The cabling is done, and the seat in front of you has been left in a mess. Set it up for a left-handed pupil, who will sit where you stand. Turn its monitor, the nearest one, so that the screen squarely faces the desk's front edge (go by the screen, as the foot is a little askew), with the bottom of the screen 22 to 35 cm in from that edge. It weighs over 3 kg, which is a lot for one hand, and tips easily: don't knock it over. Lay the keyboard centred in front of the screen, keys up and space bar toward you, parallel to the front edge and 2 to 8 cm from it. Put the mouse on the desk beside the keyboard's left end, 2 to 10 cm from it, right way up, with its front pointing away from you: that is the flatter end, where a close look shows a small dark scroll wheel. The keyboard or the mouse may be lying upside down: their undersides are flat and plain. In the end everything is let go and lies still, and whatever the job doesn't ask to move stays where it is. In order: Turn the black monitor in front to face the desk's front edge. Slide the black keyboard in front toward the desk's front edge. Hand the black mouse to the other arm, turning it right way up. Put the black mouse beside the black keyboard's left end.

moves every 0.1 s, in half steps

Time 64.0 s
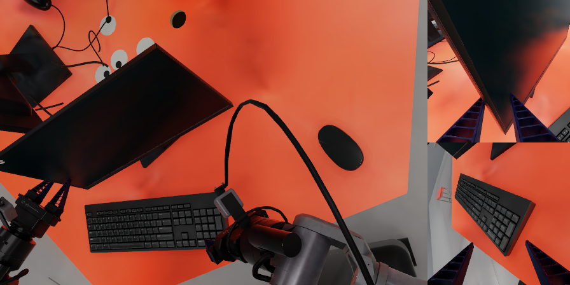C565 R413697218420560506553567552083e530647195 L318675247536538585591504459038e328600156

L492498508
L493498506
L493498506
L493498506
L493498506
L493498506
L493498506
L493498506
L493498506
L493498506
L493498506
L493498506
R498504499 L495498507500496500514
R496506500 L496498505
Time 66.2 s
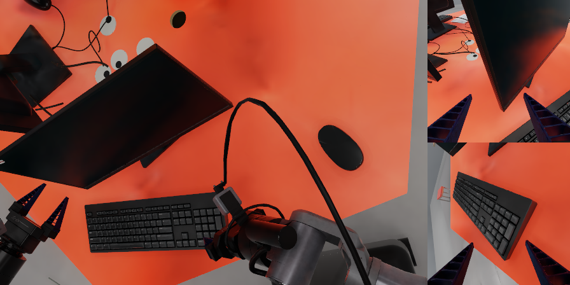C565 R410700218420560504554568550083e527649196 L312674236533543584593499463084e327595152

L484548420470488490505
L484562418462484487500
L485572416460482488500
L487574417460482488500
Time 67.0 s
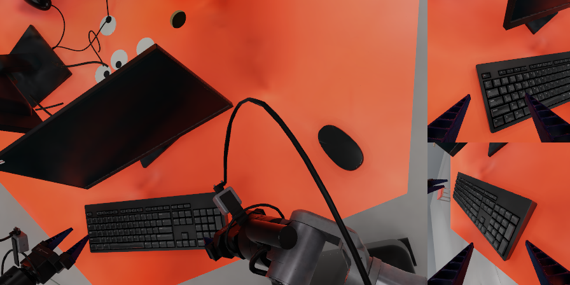C565 R410700218420560504553568550083e527648196 L308701208528573562596472489087e328597151

L498530490494498500500
L500518500
L499508502
hold
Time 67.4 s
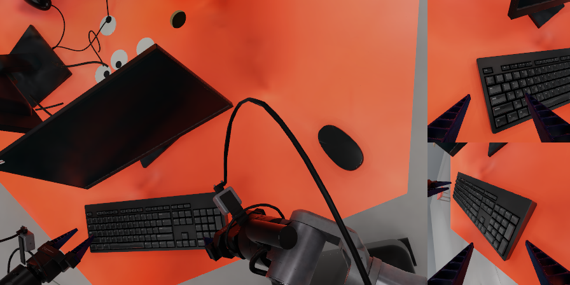C565 R410700218420560504553568550083e527648196 L308705208528574561596472490087e328600152

hold
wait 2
R498506499498498499500 L504504500
R494512500 L506510500
R489518500 L511518500
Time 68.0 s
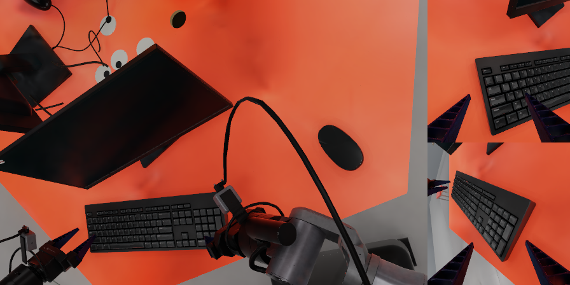C565 R410702218420561503553568550083e526649197 L309706208528574561596472490087e328601152

R484522498 L514522502
R480518496 L519518501
R480510496 L521512502
R486502498 L513506501
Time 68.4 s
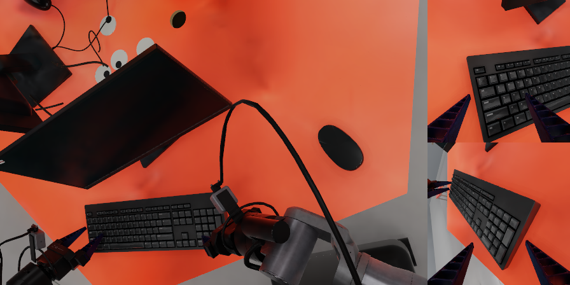C565 R406706218420560503553568550083e523650197 L312709208528574561596472490087e328602152

R488500497 L509502499
R488498497 L509502499
R489498495 L511502500
R491498496 L510500502
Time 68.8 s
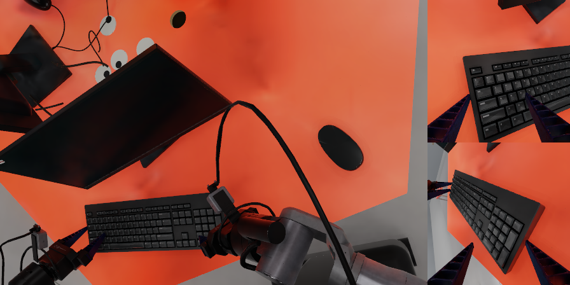C565 R405705217420560503553568551083e521651197 L313709209527574561596473491087e328601151

R492498494 L514500504
R492496494 L515500506
R492494494 L517500507
R490494494 L519500506
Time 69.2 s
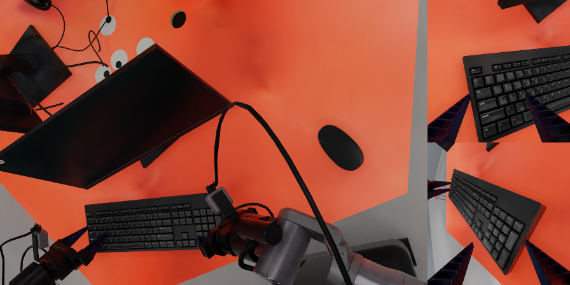C565 R404706217421561503554567551083e520651197 L314709209526575561596474491088e328600151

R490494494 L519500506
R490494494 L517500505502502494500
R490492494 L517500507502502494500
R490492494 L517500507
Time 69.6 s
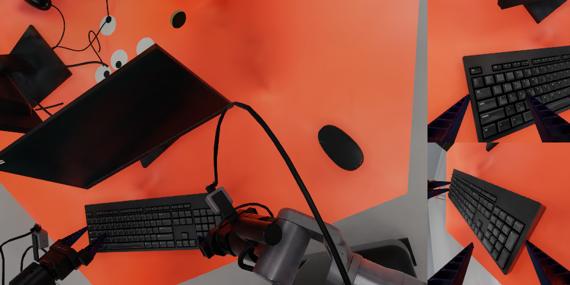C565 R404706217421561503554567551083e520651197 L314709209526575561596474491088e328600151

R490492494 L517500505
R490494494 L517500505
R490494494 L517500507
R490492494 L517500507
R490492494 L517500505
R490494494 L517500505
R490494494 L517500507
R490492494 L517500507
R490492494 L517500505
R490488494 L517494507
R489482495 L517490507
R496474498 L524482504502500496500
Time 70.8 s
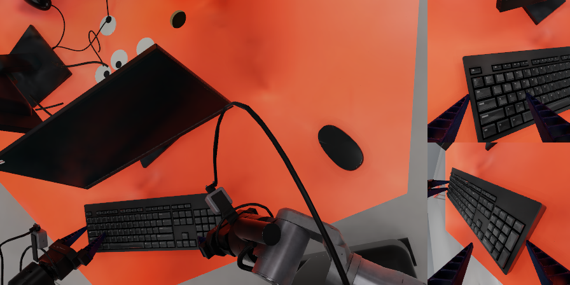C565 R405705217422562503555567551084e521651197 L314708209526575561596474491089e328598151

R501464503498498506500 L530478502502498496500
R515468515498492506500 L547482491502492496500
R529474525500486504500 L562490487502488496500
R541482537501486503500 L579496481499488493500
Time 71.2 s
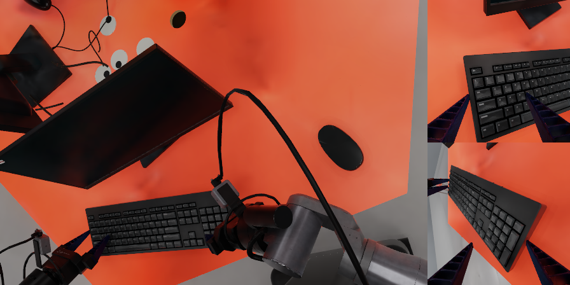C565 R412703220422562496551568553085e527647204 L322705207521574564597474498089e328591146

R545482538500484504500 L581496482500486496500
R544486540502484505500 L584498481500484496500
R545490538500486504500 L585500479500484494500
R538492533500486504500 L579498483502486496500
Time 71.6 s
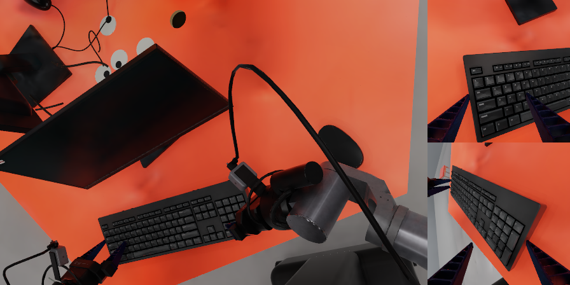C565 R423702227422561486543568559085e534640214 L335705203514574566596474510089e329587140

R531492530501488503500 L570500483500488496500
R519492517499492502500 L551498491500492496500
R511492511498494504500 L542500493502494496500e517514459
R510494508498494504500 L539502495502494496500e520518456
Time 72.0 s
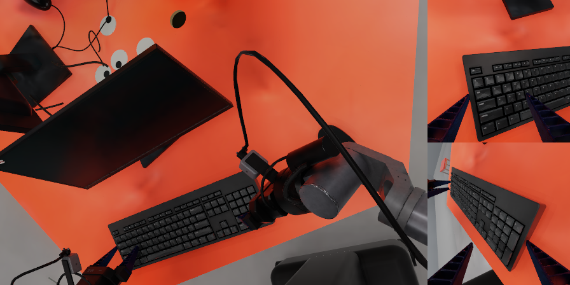C565 R429703232423561482539568562085e537637218 L344706200510574566595473516089e332589132

R508494508499494502500 L535500493502494496500
R502492505 L529498499
R500494504 L524502499499498497500
R499496502498496504500 L520504498
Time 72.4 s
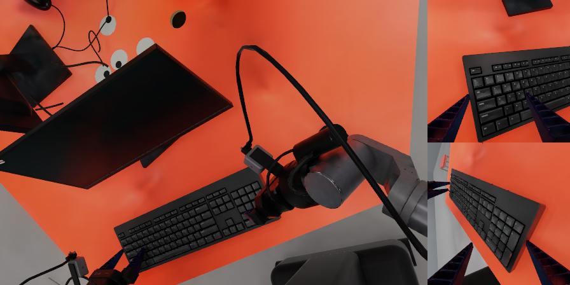C565 R432704234424562480538567564085e537636219 L348706199508574567594472519089e335592127

R500498500 L519504497501498498500
R498498499 L516506498
R496496498 L513504499
R495498496 L509504499
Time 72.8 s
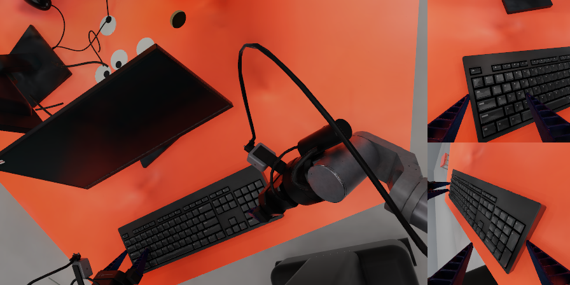C565 R433705235424562479537567564085e537636219 L349707199508574567594472520089e336594125

R496500498 L507506499
R495498496 L505506498
R493496495 L503502499
R493496495
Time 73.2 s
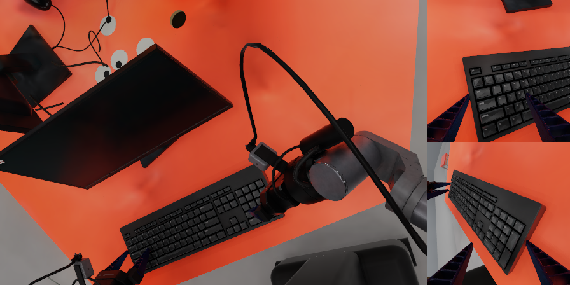C565 R434705235424561479537567564084e537637219 L350708199508573568594472520089e336594125

R493494495
R493494495
R493494495
R493496495
R493496495
R495496496
R495496496
R495496496
R495496496
R495496496
R495496496
R495496496
R495496496
R499496497 L500498500
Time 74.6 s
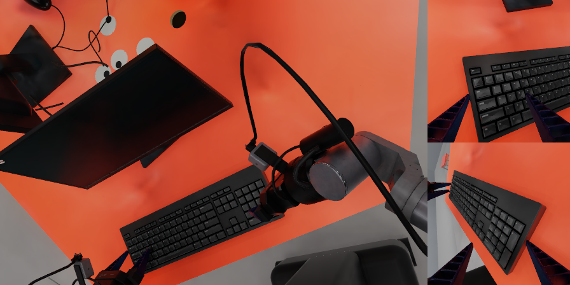C565 R433705235424561479537568564084e537637219 L350708199508574567594472520089e336594125

R502496501 L494498498
R515486506 L483484493
R525478513 L472472488
R548472526505500493500 L481460483499498493500
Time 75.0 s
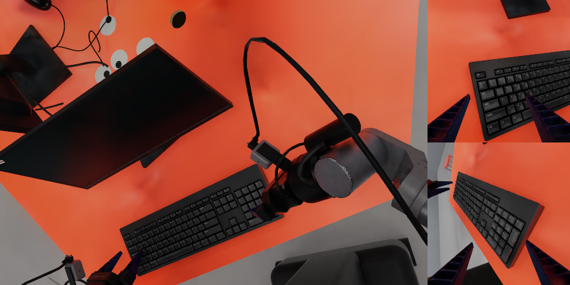C565 R436701236423560479536568563084e540634219 L347703198509573568593470519088e333588129

R560468533507502488500 L495450485498496484500
R574468546513506475500 L526444500500494474500
R584474552519508465500 L553442509502492464500
R589484563527510455500 L586444523502492453500
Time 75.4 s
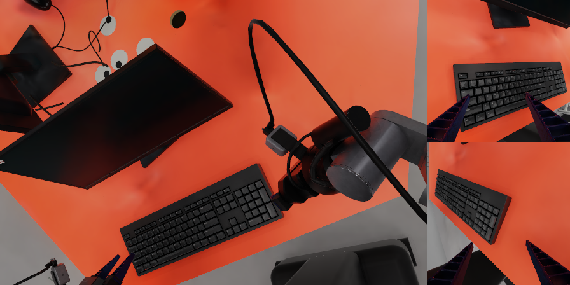C565 R452696245437577490553552567084e548624223 L355691200522568570582449524088e330577138

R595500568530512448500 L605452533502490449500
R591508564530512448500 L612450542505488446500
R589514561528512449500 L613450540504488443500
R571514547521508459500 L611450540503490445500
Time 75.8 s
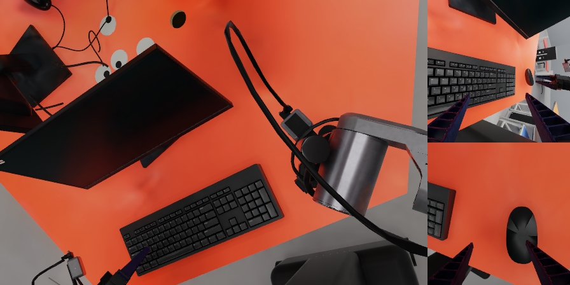C565 R471698258470595512572515568084e548619228 L379680208542553574552419528088e330582137

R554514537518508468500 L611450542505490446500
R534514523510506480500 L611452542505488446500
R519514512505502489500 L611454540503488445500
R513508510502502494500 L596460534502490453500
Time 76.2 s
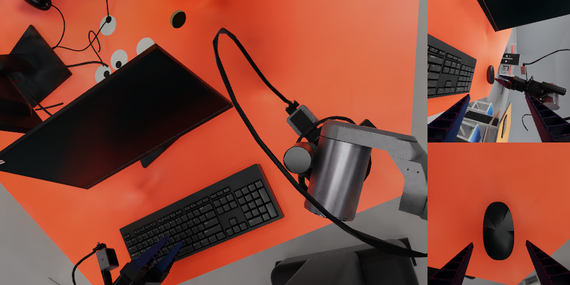C565 R477701262482597519575501566084e546620230 L403670217553531579514405528088e333596133

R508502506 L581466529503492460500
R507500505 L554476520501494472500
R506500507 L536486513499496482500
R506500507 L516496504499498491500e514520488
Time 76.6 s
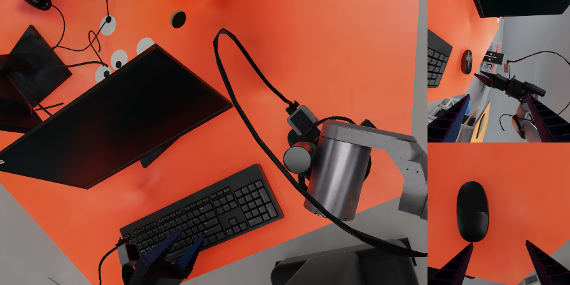C565 R477701262482597519575501566084e546620230 L414664221555519581495404526088e336606131

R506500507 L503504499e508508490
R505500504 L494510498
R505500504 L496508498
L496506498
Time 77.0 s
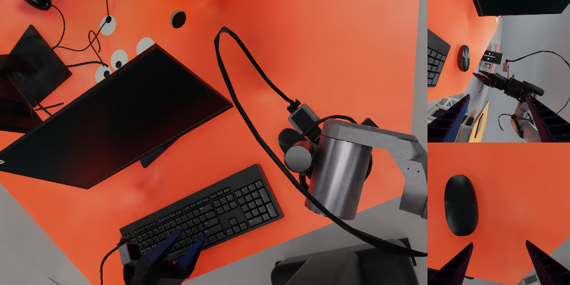C565 R477701263483597519575500566084e546620230 L414664221555519582494404526088e337607130

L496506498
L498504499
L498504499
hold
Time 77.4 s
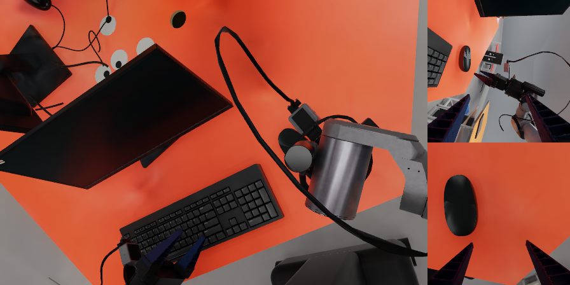C565 R477701263483597519575500566084e546620230 L414665221555520581495404527088e337607130

hold
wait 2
R485500500
R470500498503498499500
R441502495502496501500
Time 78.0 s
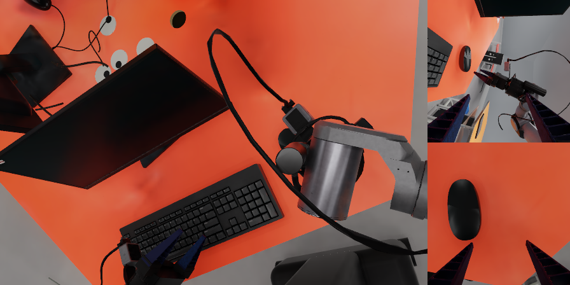C565 R473701263483596520575500566084e542623231 L414665221555520582495404527088e337607130

R423504492500494500500
R417506496500494500500
R422508496500494500500
R444520499
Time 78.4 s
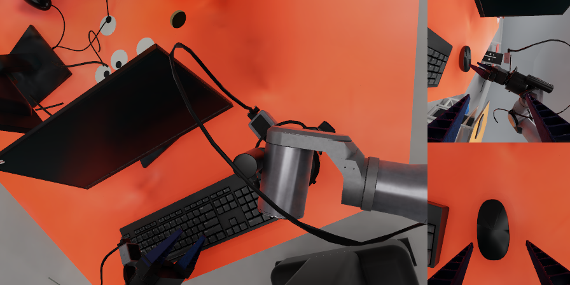C565 R458703262482596520572500569084e530630235 L414665221554520582495404527088e337607130

R466530503
R482536506
R487536505
R494532504500498500488
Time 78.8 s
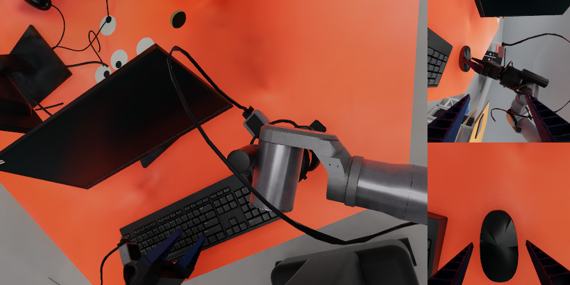C565 R454710264482596520572499569081e525633234 L414665221554520582495404527088e337607130

R496528500500498500488
R496516498500500500475
R497508497498500499481
R497504497500500500477
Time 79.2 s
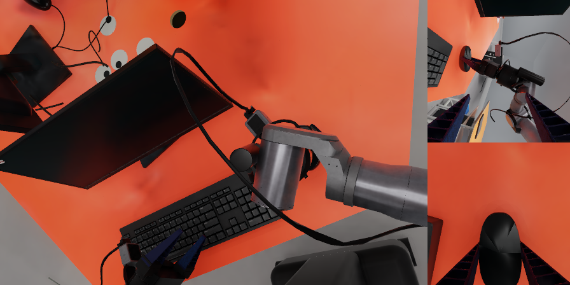C565 R453712264482596520572499569060e524633234 L414665221554520582495404527088e337607130

R497504497500500500481
R500500496498500499480
R500494496498500499480
R500476496
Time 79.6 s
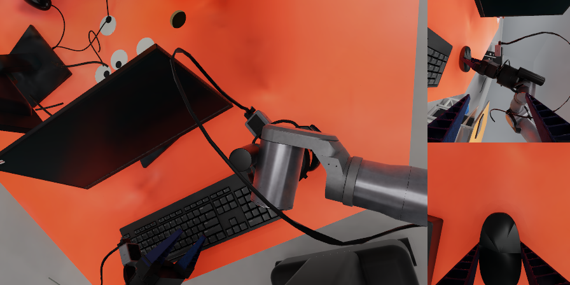C565 R454712264482597519572499569060e524633234 L414665221554520582495404527088e337607130

R496456498
R494456504
R495466502
R497482501
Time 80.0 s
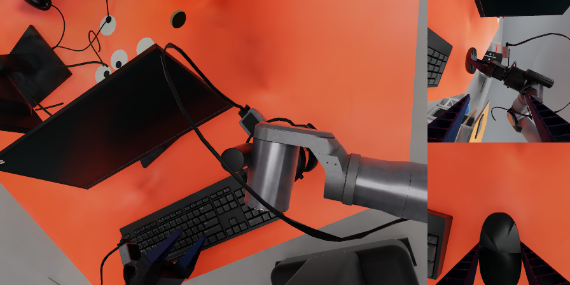C565 R453705264482596519572499569060e524632235 L414665221554520582495404527088e337607130

R497492501
hold
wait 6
R495496496496502505490
R490492494492504510490
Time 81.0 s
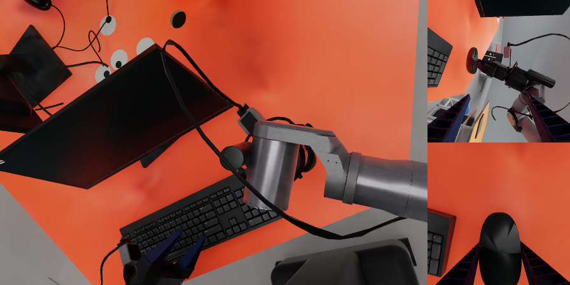C565 R452703263480596518573503568060e525631235 L414665221554520582495404527088e337607130

R483484489486506518490
R476480484478510526490
R469472481473514534490
R465466479467518538490
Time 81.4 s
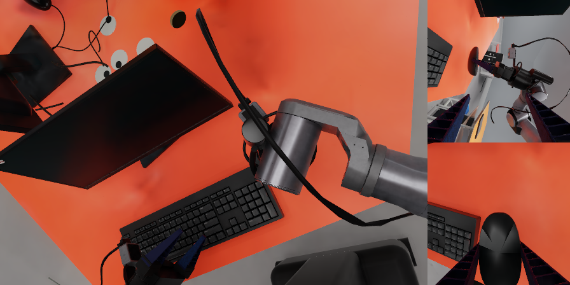C565 R446698259460592502574530560060e529632233 L414665221554520582495404527088e337607130

R464464478463518541490
R463464480465518542490
R465466479463520541490
R460464477463520543490
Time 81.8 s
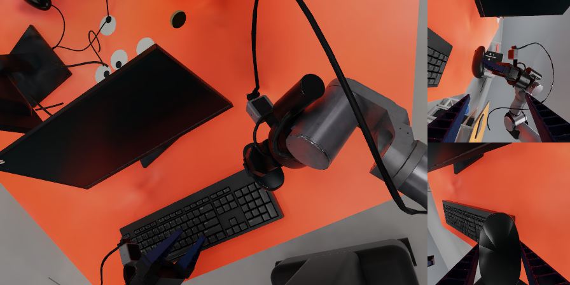C565 R437689253433573486565566537060e533635226 L414665221554520582495404527088e337607130

R462466478463520543490
R462466478463520543490
R462466478463520541490
R461464475461520542490
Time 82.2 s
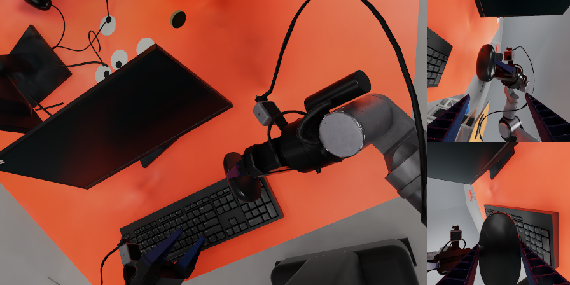C565 R428680248412543480542590508060e531641216 L414665221554520582495404527088e337607130

R462466476461518542490
R464468478463518541490
R471474481469516533490
R475480481473512528490
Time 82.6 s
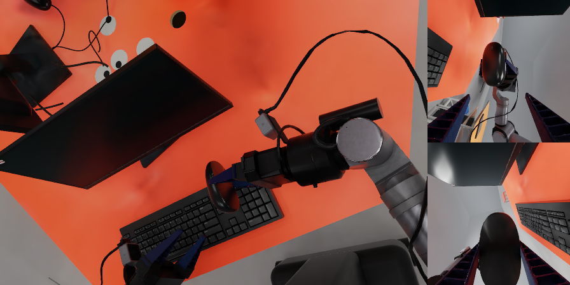C565 R421673243402512484515597482060e524648207 L414665221554520582495404527088e337607130

R481484488481510520490
R489492491486506514490
R494496498495504507490
hold
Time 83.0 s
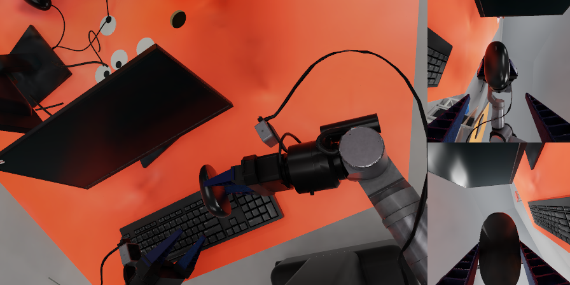C565 R419671242401503487506596474060e521650203 L414665221554520582495404527088e337608130

hold
hold
hold
L507504509502498496500
L514508519502496494500
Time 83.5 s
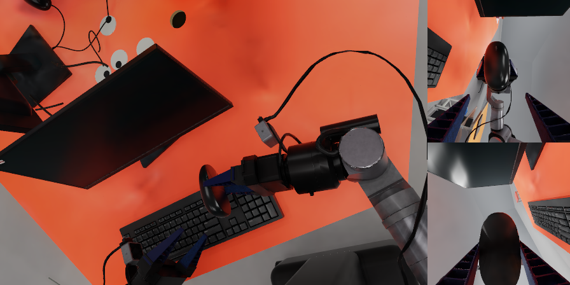C565 R419671242401503488506596474060e521650203 L415665222554518582493404526088e338611130

L525512534506494492500
L534518544506492490500
L532516548505494493500
L528512546
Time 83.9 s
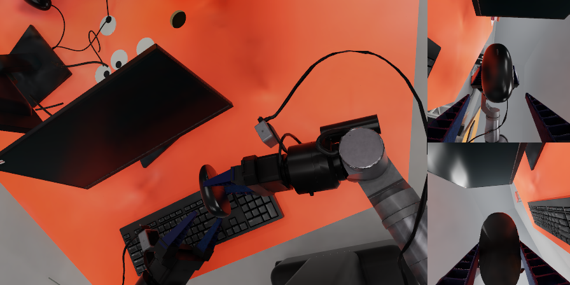C565 R419671242401503488506596474060e521650203 L421668231551512585486404522088e345623131

L524508542503498499493
L520504536503498499493
L513504527500500500483
L509502521499500502486
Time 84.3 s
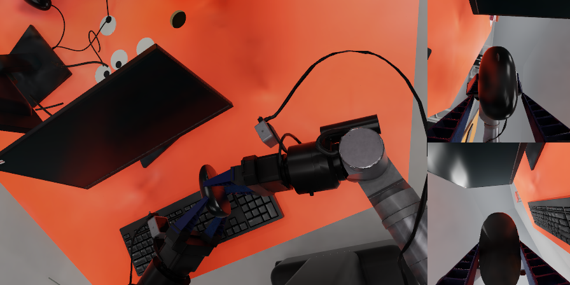C565 R419671242401503488506596474060e521650203 L425669237550511586485403522073e349630133

L504500510499500502475
L500498504500500500481
L499500502500500500483
L499500502500500500484
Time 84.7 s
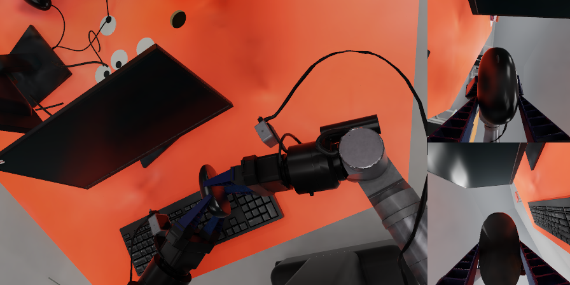C565 R419671242401503488506596474060e521650203 L425669238550512586485403522060e350630133

L499500502500500500484
L499500502500500500484
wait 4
R501500498498500499528
R501500498498500499528
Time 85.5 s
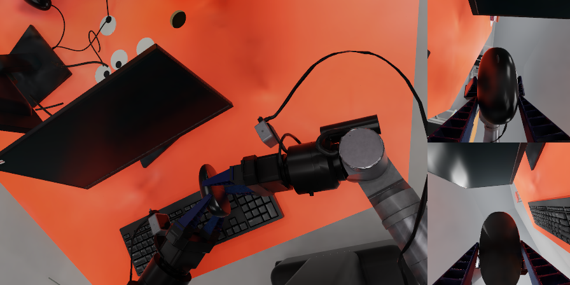C565 R419671242401503488506596474074e521650202 L425670238550512586485404522060e350631134

R500500500500500500521
hold
hold
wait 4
R508500501 L495498491
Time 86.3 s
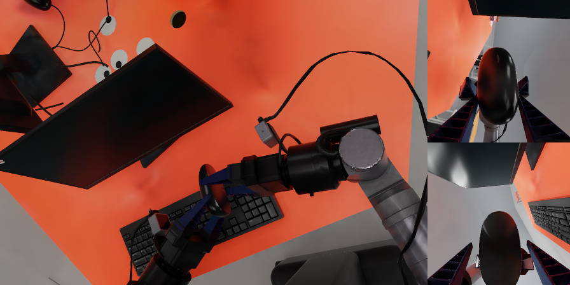C565 R419671242401503488506596474086e521650202 L425669238550512586486403522060e349630133

R514500502 L491498485
R530500506 L476502470498502504490
R541500506 L460504460497502507490
R553500509 L438514451492504518490
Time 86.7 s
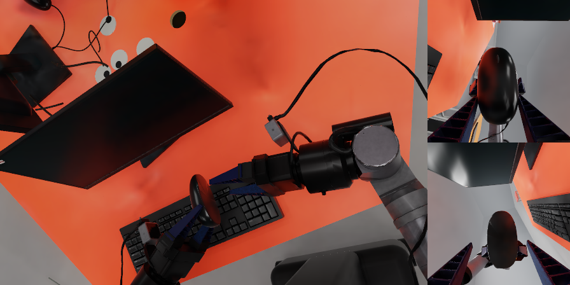C565 R426670242401502488506596474086e524649202 L418670232551516585491403524060e344621132

R559500509 L422520448488506530490
R554502510 L405528447485508541490
R546500508 L399534445483510547490
R532500507 L395536445482510549490
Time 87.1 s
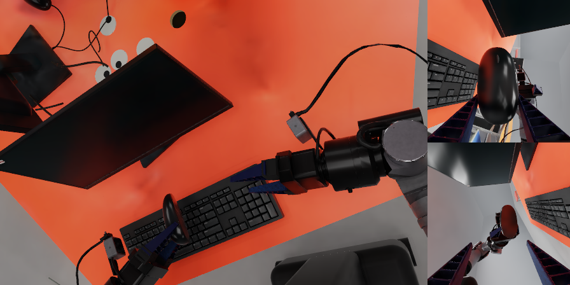C565 R435670244401503488506596474086e529647202 L398677221547541578523409534060e335600130

R524500506 L395536445480510548490
R512500503 L395536445480508548490
R506500502 L395536445482508549490
L394536443480510548490
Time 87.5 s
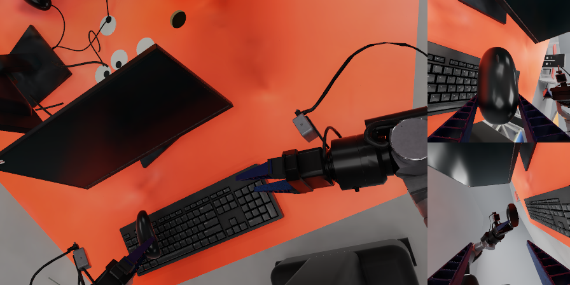C565 R437670244401503488506596474086e530647202 L375685210533566568556429542060e334584127

L393536445480510548490
L393536445482508549490e534490445
L389534443482508549490
L389534445482508549490
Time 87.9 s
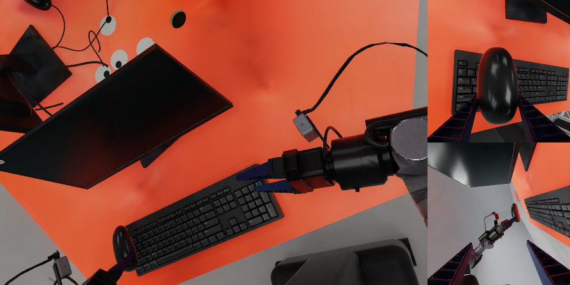C565 R438670244401503488506596473086e530647202 L352692198510582556581461544060e340582118

L390534448481508551490e540534450
L393538449483506545490
L399538456486506540490
L414546456488504530490
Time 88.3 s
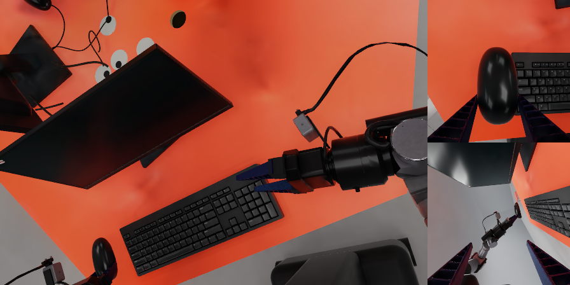C565 R438670244401503488506596474086e530647201 L330700188485588546591494542060e346589112

L430552465492502518490
L454554475497500507490
L472552484
L486542492
